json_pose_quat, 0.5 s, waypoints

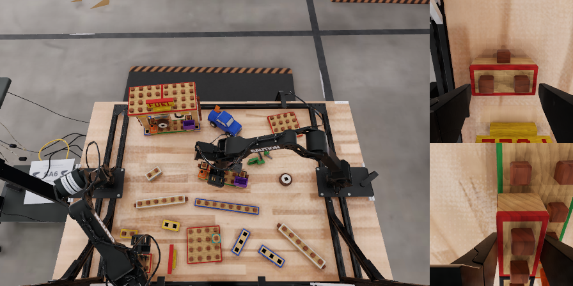R 51 17 43, 6 25 -97, -97 23 0, 31. L -302 264 58, 1 0 -100, 100 0 1, 56. Camera -296 6 1050, 42 1 -91, 0 -100 -1
{"right": {"position": [0.051, 0.017, 0.043], "rotation": [0.102, -0.614, 0.778, 0.080], "gripper": 0.031}, "left": {"position": [-0.302, 0.264, 0.058], "rotation": [0.005, 0.708, 0.706, 0.002], "gripper": 0.056}}

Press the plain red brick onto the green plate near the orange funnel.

{"right": {"gripper": 0.046}, "left": {"position": [-0.302, 0.265, 0.057], "rotation": [0.002, 0.708, 0.706, 0.002]}}
